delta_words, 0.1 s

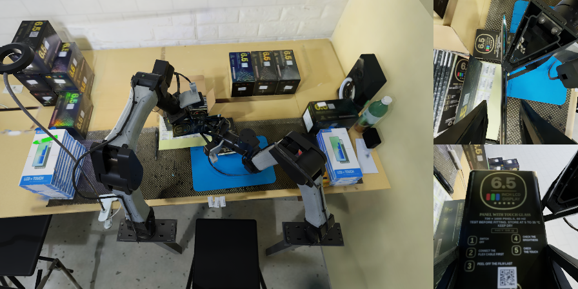R -47 806 498, -87 -6 49, 10 -99 5, 93. L -97 740 497, 48 87 12, 30 -4 -95, 36. Camera 948, 0 89 47, 100 0 0

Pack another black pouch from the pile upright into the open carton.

R right 0 close 15 L right 3 up 3 tipaway 3 tipright 2 close 5
